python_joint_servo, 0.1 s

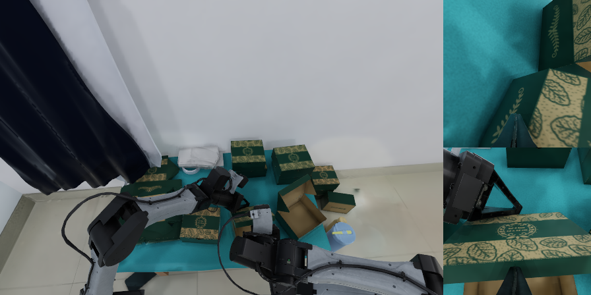R joints 71 53 37 -50 44 58, 173 -168 146, 75 4 -66, 5 -100 0, 0. L joints -51 123 80 -2 30 -23, 280 -159 67, 1 -79 -62, -65 -47 59, 0. Camera -46 -63 833, 62 -2 -78, -7 -100 -3
right.servo_j([1.234, 0.930, 0.638, -0.873, 0.772, 1.019])
right.gripper.move(0.000)
left.servo_j([-0.881, 2.148, 1.400, -0.038, 0.515, -0.393])
left.gripper.move(0.000)

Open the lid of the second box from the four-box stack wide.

right.servo_j([1.246, 0.947, 0.617, -0.876, 0.740, 1.027])
left.servo_j([-0.879, 2.158, 1.404, -0.047, 0.502, -0.389])
